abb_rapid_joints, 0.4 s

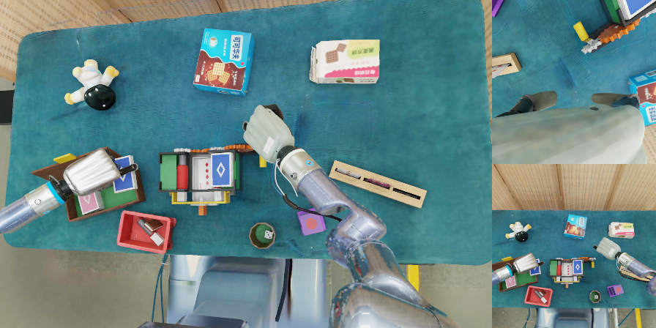R joints 79 -58 -18 -92 -73 46 -18, 481 -175 189, 15 -7 -99, 52 85 2, 44, tips -7 94 120, -20 138 141, -25 92 89, -46 87 89, -60 89 72. L joints -16 -77 -60 -84 27 -30 114, 391 219 145, -25 -21 -95, 49 -87 6, 60, tips 30 88 123, 48 146 135, 43 85 81, 56 87 66, 71 88 55. Camera 342 -253 906, 10 19 -98, 1 -98 -19
T_ROB_R: MoveAbsJ [78.6,-58.1,-17.9,-91.9,-73.4,46.1,-17.9], vmax, fine, tool0;
T_ROB_R: g_MoveTo 43.7;
T_ROB_R: Set_thumb [-6.9,93.8,120.3];
T_ROB_R: Set_index [-19.7,137.8,140.5];
T_ROB_R: Set_middle [-25.0,91.5,89.2];
T_ROB_R: Set_ring [-45.7,87.1,88.7];
T_ROB_R: Set_little [-59.6,88.8,71.6];
T_ROB_L: MoveAbsJ [-16.1,-77.1,-59.7,-83.8,26.9,-30.4,113.7], vmax, fine, tool0;
T_ROB_L: g_MoveTo 60.3;
T_ROB_L: Set_thumb [29.9,88.1,123.3];
T_ROB_L: Set_index [47.6,145.8,135.1];
T_ROB_L: Set_middle [43.3,85.2,81.3];
T_ROB_L: Set_ring [55.8,87.1,66.1];
T_ROB_L: Set_little [71.4,87.6,55.4];

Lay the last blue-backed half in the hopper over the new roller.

T_ROB_R: g_MoveTo 41.3;
T_ROB_R: Set_thumb [-7.0,93.7,120.4];
T_ROB_R: Set_index [-19.7,137.9,140.5];
T_ROB_R: Set_middle [-25.0,91.5,89.1];
T_ROB_L: MoveAbsJ [-31.9,-70.1,-51.3,-90.4,28.4,-20.0,102.5], vmax, fine, tool0;
T_ROB_L: g_MoveTo 42.4;
T_ROB_L: Set_thumb [30.0,88.0,123.4];
